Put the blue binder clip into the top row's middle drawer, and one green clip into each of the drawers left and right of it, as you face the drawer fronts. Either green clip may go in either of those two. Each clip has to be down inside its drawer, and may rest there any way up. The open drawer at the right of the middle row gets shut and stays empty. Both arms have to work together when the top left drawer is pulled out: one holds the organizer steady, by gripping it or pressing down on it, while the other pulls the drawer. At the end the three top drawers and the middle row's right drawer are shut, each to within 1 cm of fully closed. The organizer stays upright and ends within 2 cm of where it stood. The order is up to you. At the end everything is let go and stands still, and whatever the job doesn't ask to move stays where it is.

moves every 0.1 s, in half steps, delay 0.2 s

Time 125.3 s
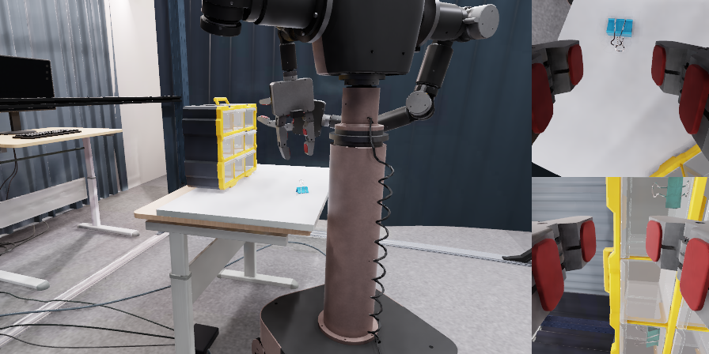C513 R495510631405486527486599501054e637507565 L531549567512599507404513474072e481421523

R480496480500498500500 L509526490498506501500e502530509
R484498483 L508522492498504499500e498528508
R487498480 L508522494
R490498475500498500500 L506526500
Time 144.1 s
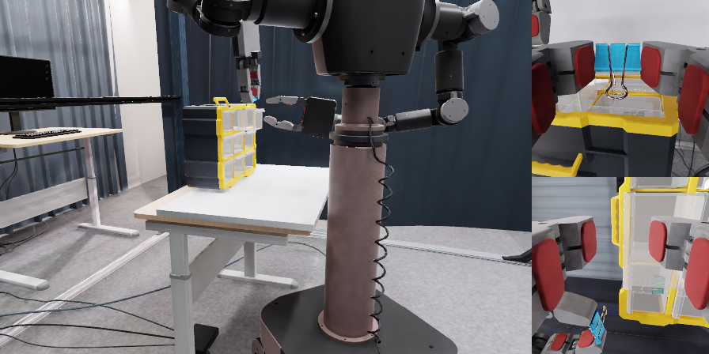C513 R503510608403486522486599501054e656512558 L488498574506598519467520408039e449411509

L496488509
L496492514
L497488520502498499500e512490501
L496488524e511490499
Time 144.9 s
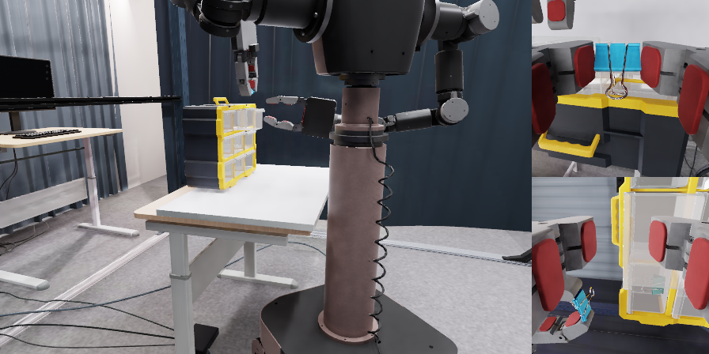C513 R503510608403486522486599501054e656512558 L487492582506597523470523408039e453409510

L501500527502498499500
L501500527504498499500
L499498527504500499500
L501498527
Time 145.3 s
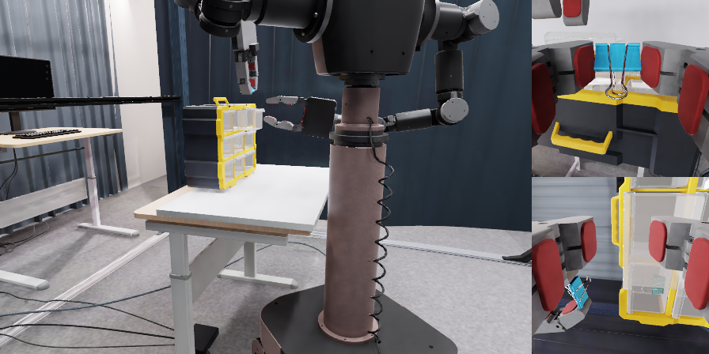C513 R503510608403486522486599501054e656512558 L487491587507597525471526408039e455409511

L501500527504500499500
L502500523
L501502521
L502502525502500499500
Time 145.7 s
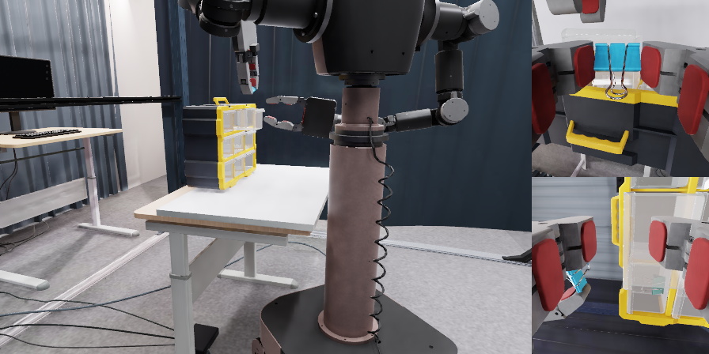C513 R503510608403486522486599501054e656512558 L487491593508596528471529409039e458410513

L501502527
L502502525504500499500
L503504521e509502504
L499504518
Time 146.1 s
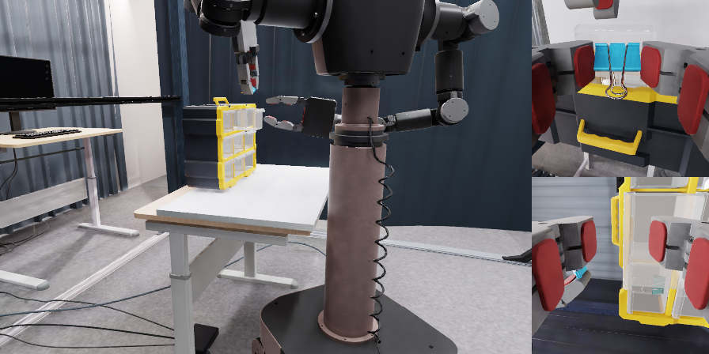C513 R503510608403486522486599501054e656512558 L487491599509595530471531410039e461412515

L502502517
L503502513502500501500
L501504513e499504502
L501506511
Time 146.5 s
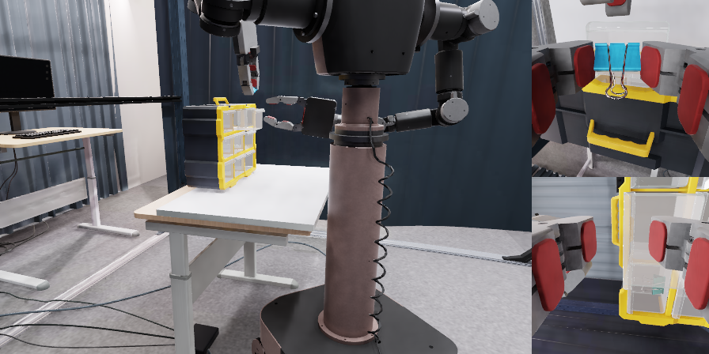C513 R503510608403486522486599501054e656512558 L488492603509595531471532410039e464413517

L504506509
L504506509
L502506509502500499500e498504501
L500506508e494504500
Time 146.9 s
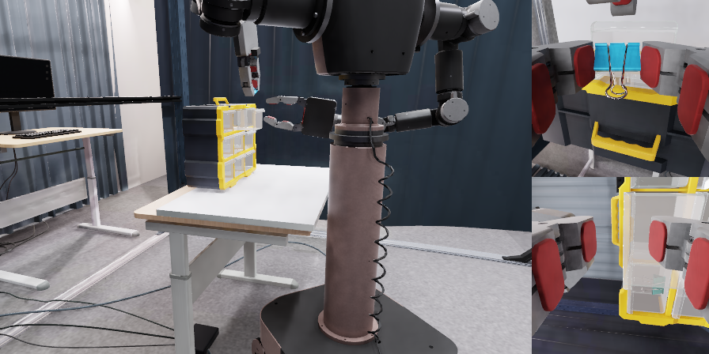C513 R503510608403486522486599501054e656512558 L488493605509594532471533410039e466414518

L498504506
L501504504
L501504504
L501504504
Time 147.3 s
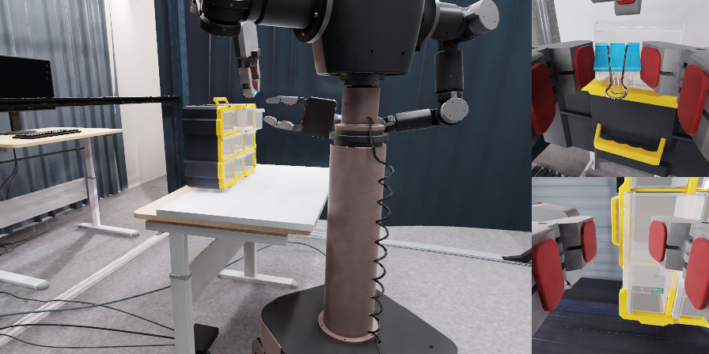C513 R503510608403486522486599501054e656512558 L488494606509594532471534410039e466414518

L501504504
L501504504
L501504502
L499504502
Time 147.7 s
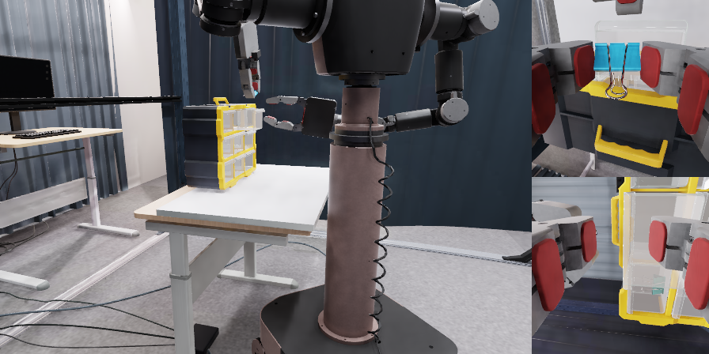C513 R503510608403486522486599501054e656512558 L488494607509594532471534410039e467415519

L499504504
L501504504
L501504502
L501504502
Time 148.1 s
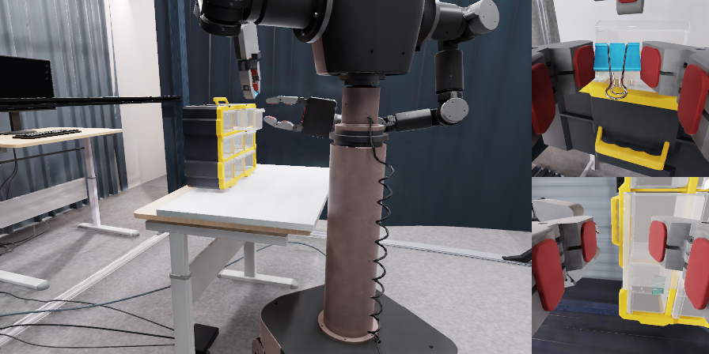C513 R503510608403486522486599501054e656512558 L488495608509594532471534410039e468416519

L501504504
L501504504
hold
hold
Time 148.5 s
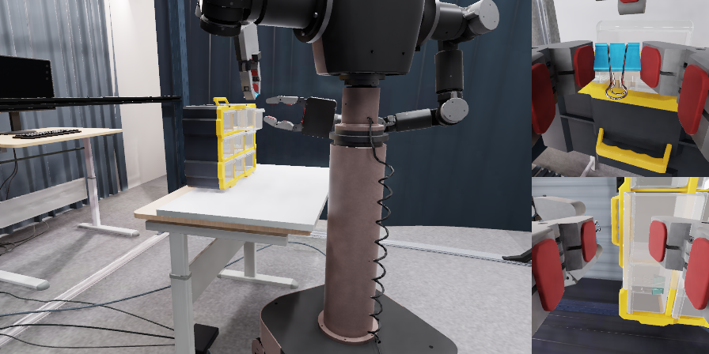C513 R503510608403486522486599501054e656512558 L489496609509594532471534410039e469416520

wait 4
L499514502
L499524502
L498528499498500501500
L498528501e509514506
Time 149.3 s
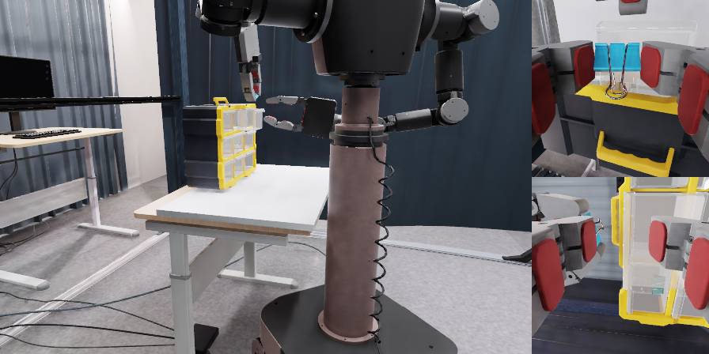C513 R503510608403486522486599501054e656512558 L489499609509594533471534411039e469418520

L499528502
L499528502498498499500
L499524502e511512507
L500520500498500501500
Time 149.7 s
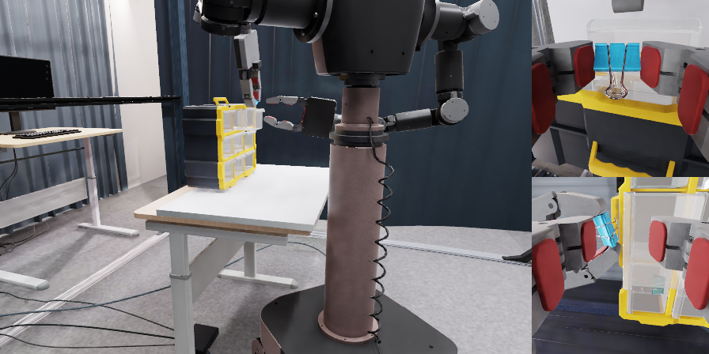C513 R503510608403486522486599501054e656512558 L488505609508595531471532410039e468420521

L498518499
L500516500
L501514498
L500512500498500499500
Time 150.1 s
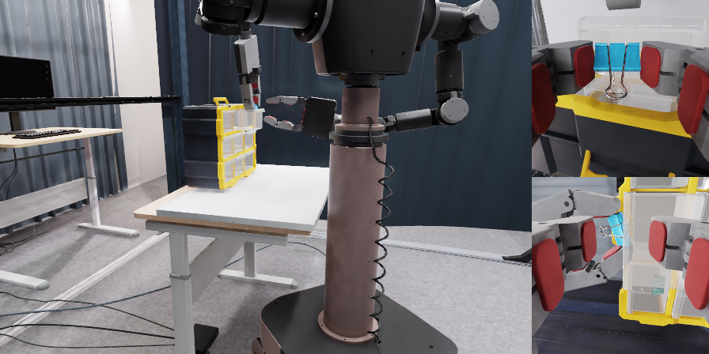C513 R503510608403486522486599501054e656512558 L489509610508595530471531410039e469422522

L500512500e515510506
L500512500
L498512499
L500510500
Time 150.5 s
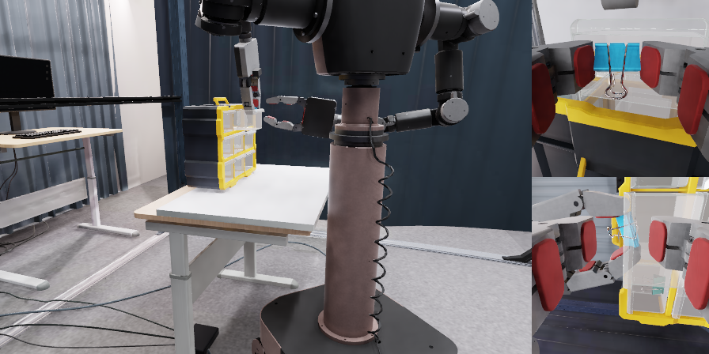C513 R503510608403486522486599501054e656512558 L489511610508595529471531409039e469423522

L500508500
L500508500
L498508499
L498504499
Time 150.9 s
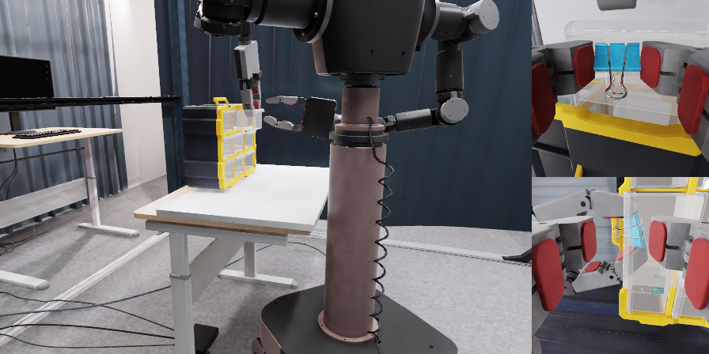C513 R503510608403486522486599501054e656512558 L489513610508595529471531409039e468424522

hold
L500498500500500500514
L502496501500500500513
L500496500
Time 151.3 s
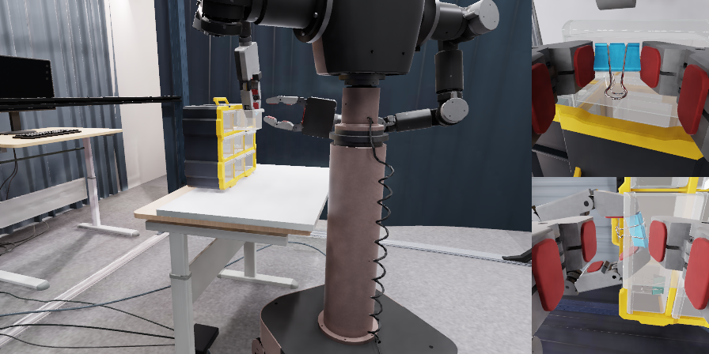C513 R503510608403486522486599501054e656512558 L488514610508595529471531409044e468424522

hold
L500488500
L501476498
L500470500
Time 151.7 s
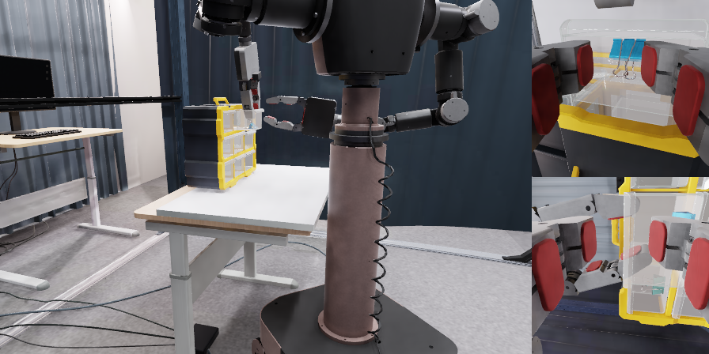C513 R503510608403486522486599501054e656512558 L488513609508595529471530409050e468424522

L500470500502500499500
L502472499e490482491
L499472498
L498470501502500501500
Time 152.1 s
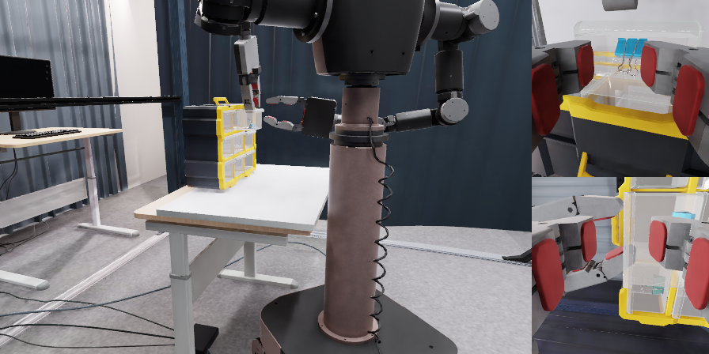C513 R503510608403486522486599501054e656512558 L488507609509595530471531409050e469421522

L500476500e493488494
L499476496
L500474494e486482490
L500472494502500499500e484482490
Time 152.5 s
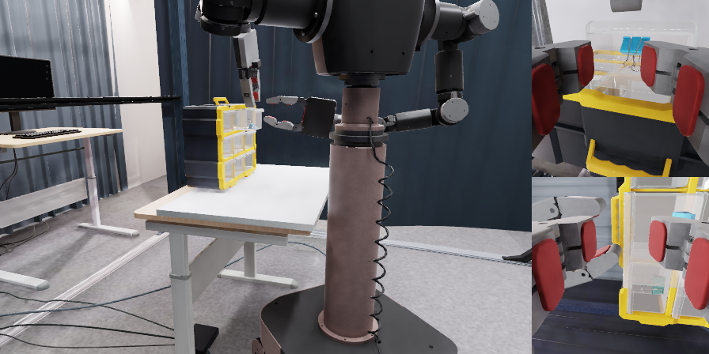C513 R503510608403486522486599501054e656512558 L488501609508595531471532410050e469418521

L498472491e481482487
L496472491
L498472493
L498474493
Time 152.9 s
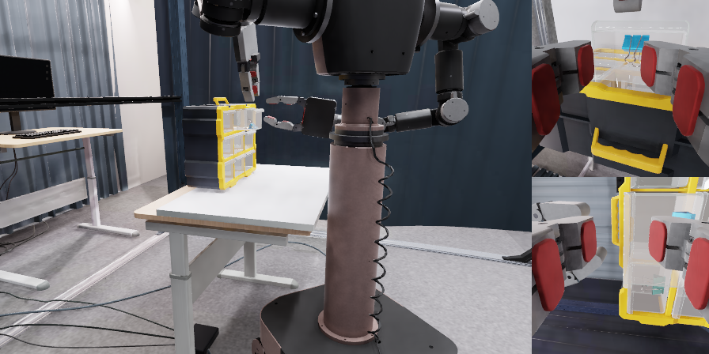C513 R503510608403486522486599501054e656512558 L488496607509594531471533410050e468415519

L499480496
L500480494
L499478489
L497476489e490484489
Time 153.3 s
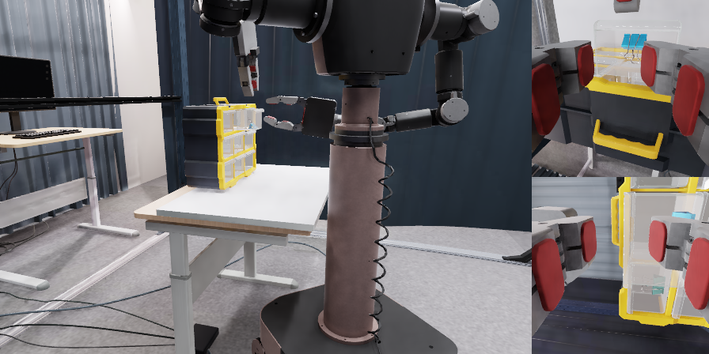C513 R503510608403486522486599501054e656512558 L487491605509594532471533410050e468413518

L497474489
L498482493
L501492498
hold
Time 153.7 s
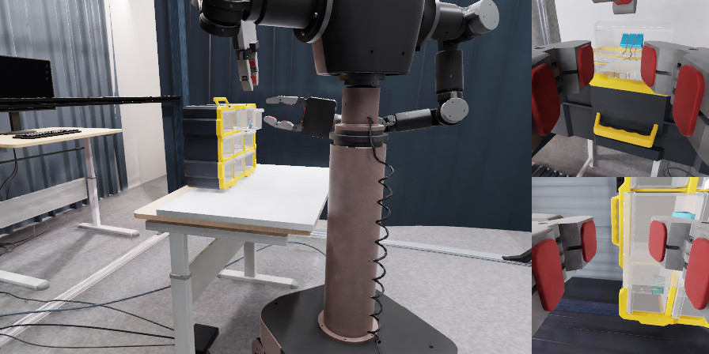C513 R503510608403486522486599501054e656512558 L487486603509594532471533410050e468410517

hold
hold
R489500503
R478500507
R473498508
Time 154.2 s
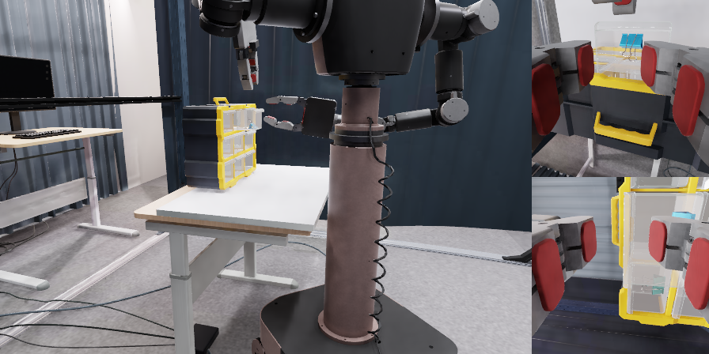C513 R502511608403487522487599501054e654512558 L487486603509594532471533410050e468410517

R473496508
R473496508
R473496508
R473498508
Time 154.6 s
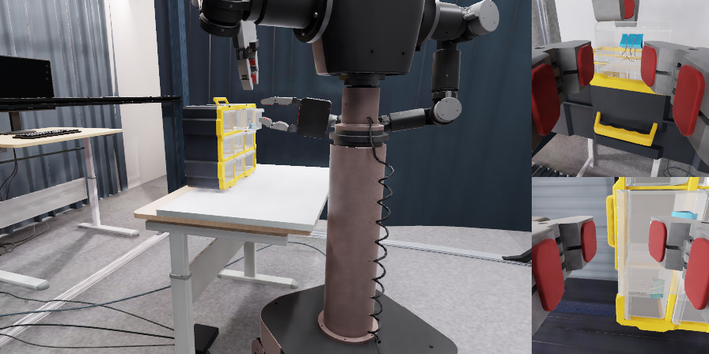C513 R497510609403487522487599500054e649511560 L487486603509594532471533410050e468410517

R476498506
R478496507
R475498508
R473498508
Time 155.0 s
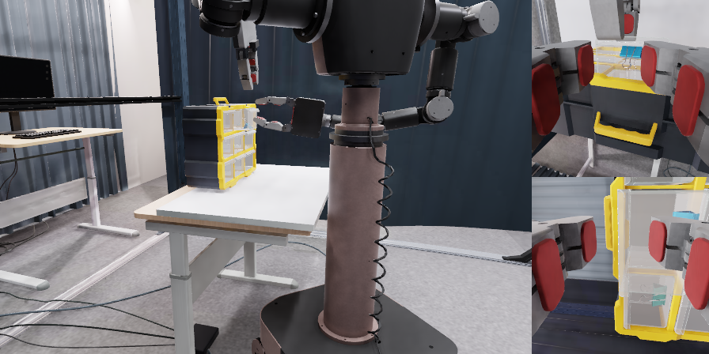C513 R491510610403487522487599500054e644510561 L487486603509594532471533410050e468410517

R473496508
R482498506501498502500
R482498506e483492518
R476498506
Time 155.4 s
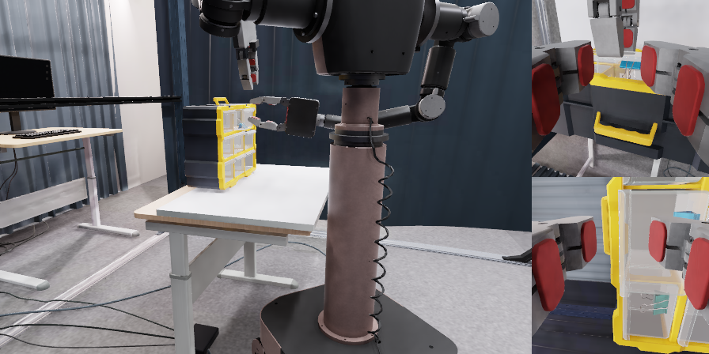C513 R486509612403485521485599501054e638508564 L487486603509594532471533410050e468410517

R474498506
R473496508
R484498506
R493498502
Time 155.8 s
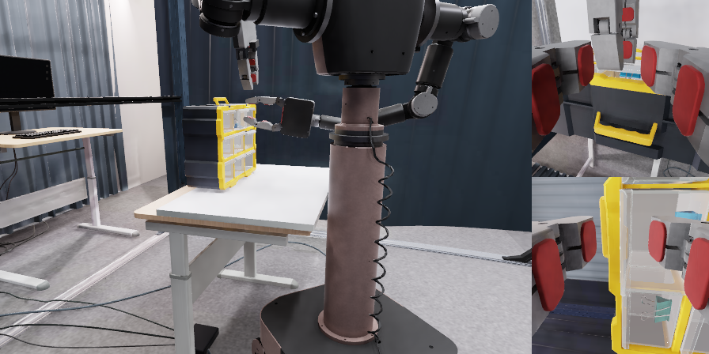C513 R481510613403486521486599500054e634506567 L487486603509594532471533410050e468410517

R494498500
R493498502
R495498503
R496500501
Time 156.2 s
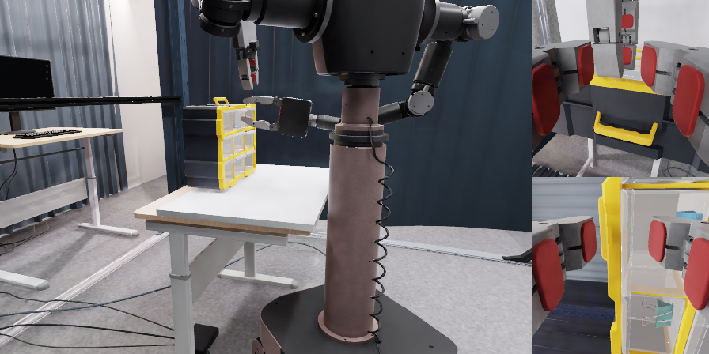C513 R479509614403486521485599500054e632505567 L487486603509594532471533410050e468410517

hold
R498500501
R496500501
R504498499
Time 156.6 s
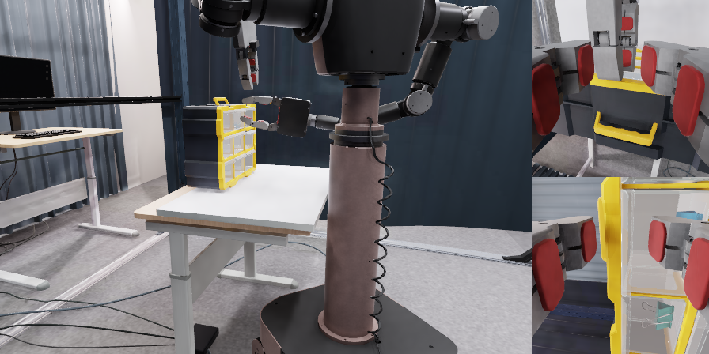C513 R479510614403486521485599500054e631505568 L487486603509594532471533410050e468410517

R516500496
R517498496
R516502496e524510502
R513500497e522508504
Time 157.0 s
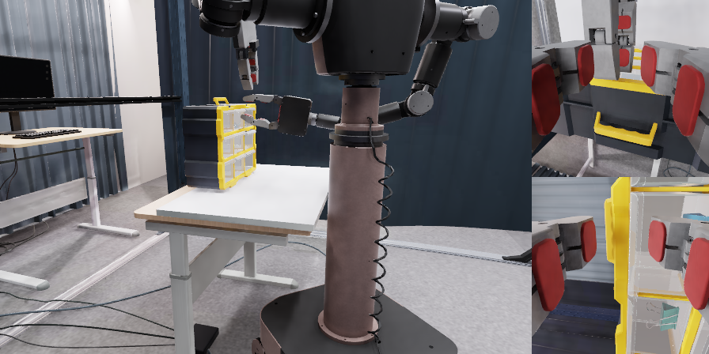C513 R481508614403485521485599501054e633505568 L487486603509594532471533410050e468410517

R513500497
R511500497
R509502496
R509502496
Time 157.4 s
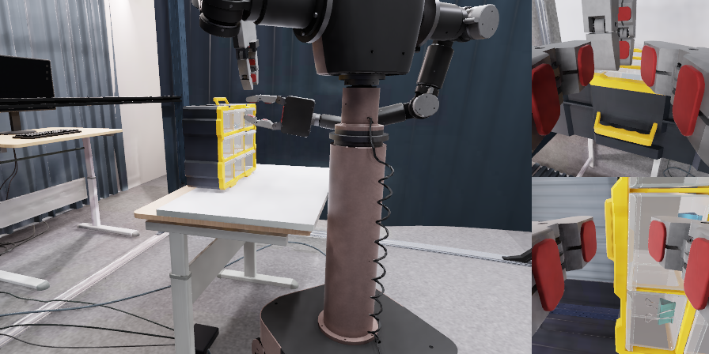C513 R483508613403485521485599501054e636507567 L487486603509594532471533410050e468410517

R509500498
R507500498
R507500498
R507500498
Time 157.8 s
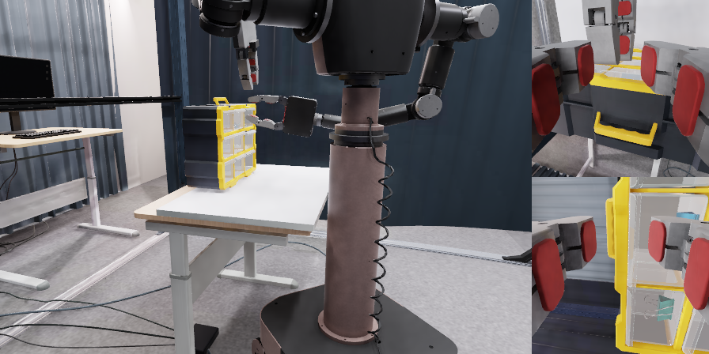C513 R485508613403485521485599501054e638507567 L487486603509594532471533410050e468410517

R506500500
R504500499
R505500497
R505500497
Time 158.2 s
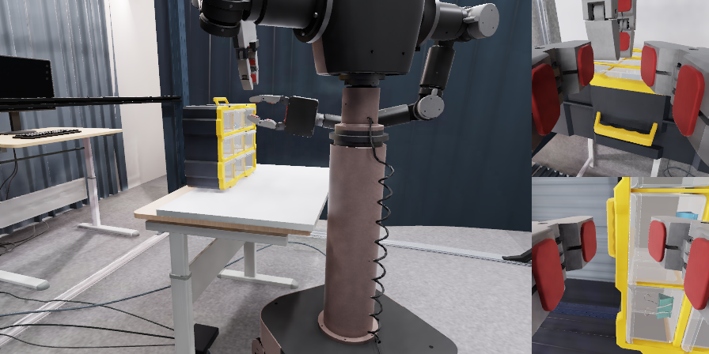C513 R486508613403485521485599502054e639508566 L487486603509594532471533410050e468410517

R504500499
R504500499
R504502499
R504500499
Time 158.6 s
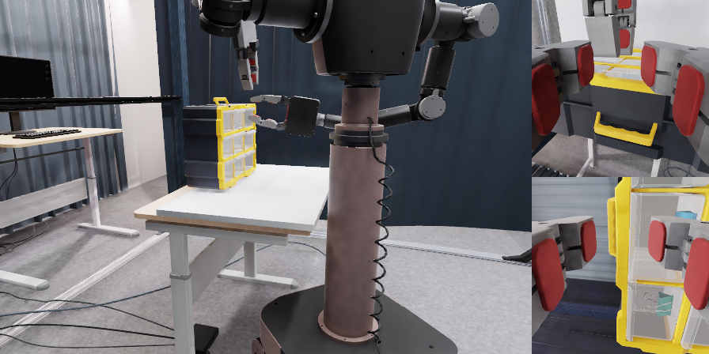C513 R488508612403485521485599502054e641508566 L487486603509594532471533410050e468410517

R504500499
R504500499
R503500497
hold
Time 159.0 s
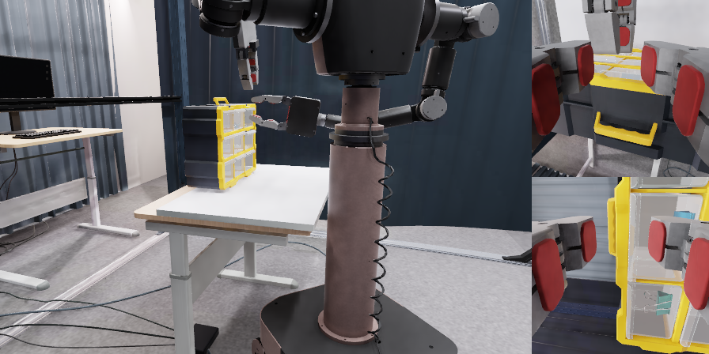C513 R488508612403485521485599502054e641509565 L487486603509594532471533410050e468410517

hold
hold
hold
hold
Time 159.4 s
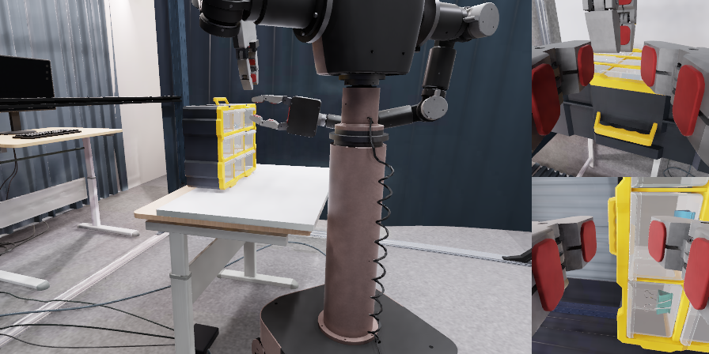C513 R489508612403485521485599501054e642509565 L487486603509594532471533410050e468410517

hold
hold
hold
hold
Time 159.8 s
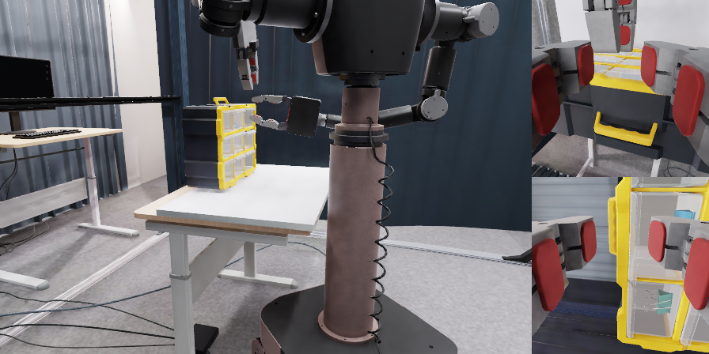C513 R489508612403485521485599501054e642509565 L487486603509594532471533410050e468410517

hold
hold
hold
hold
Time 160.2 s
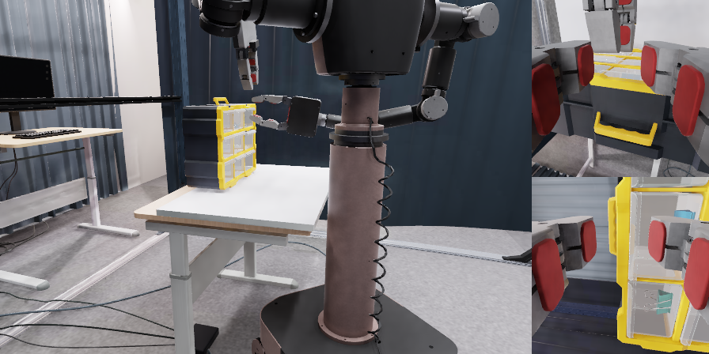C513 R489508612403485521485599501054e642509565 L487486603509594532471533410050e468410517

hold
hold
